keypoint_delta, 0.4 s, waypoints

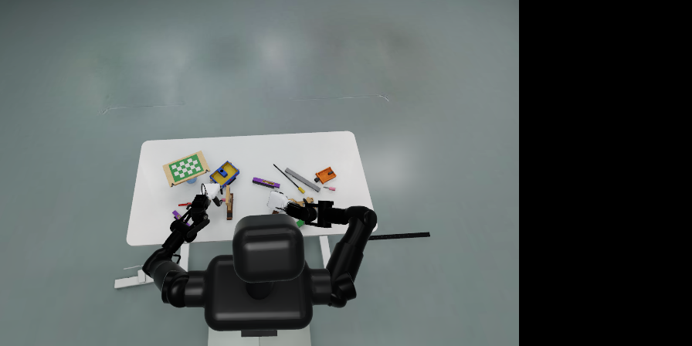R 87 1285 494, 0 100 -1, -89 0 45, 50, tips -45 113 187, -45 182 203, -49 123 148, -68 130 138, -88 137 128. L -185 1259 533, 52 86 3, -4 -1 100, 30, tips 36 111 189, 39 178 200, 43 125 148, 65 130 140, 85 134 133. Camera 1309, 0 88 47, 100 0 0

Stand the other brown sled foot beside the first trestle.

R500512499496500503506500498t500499500i500500500 L500500500500500506501500494t500501500i500500500
